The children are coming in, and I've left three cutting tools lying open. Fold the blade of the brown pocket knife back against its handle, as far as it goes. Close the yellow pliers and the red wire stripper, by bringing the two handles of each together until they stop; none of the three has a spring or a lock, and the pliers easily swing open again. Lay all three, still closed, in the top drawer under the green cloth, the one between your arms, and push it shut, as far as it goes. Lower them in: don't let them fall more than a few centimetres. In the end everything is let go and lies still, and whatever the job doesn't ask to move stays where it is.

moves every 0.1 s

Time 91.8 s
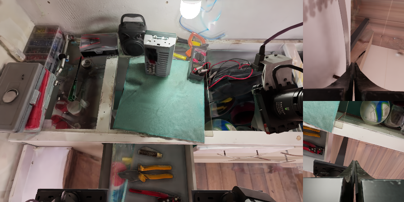C566 R564602280490594532597503524000 L492674200518593533500534406000

L512497543499502497500
L511497547502503498500
L510497552504504497500
L510497552505504497500
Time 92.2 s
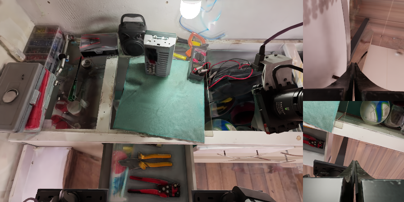C566 R564602280490594532597503524000 L492674212516594530502530405000

L511497551504505497500
L510497552505505497500
L510497553505506497500
L511497552505506496500
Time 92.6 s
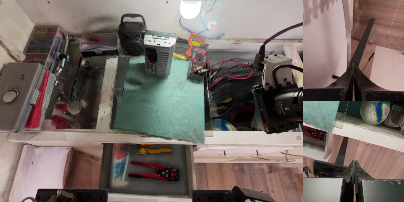C566 R564602280490594532597503524000 L492674226516594530503530405000

L511497552505506496500
L511497553504506497500
L511496551504506497500
L511496551504506497500
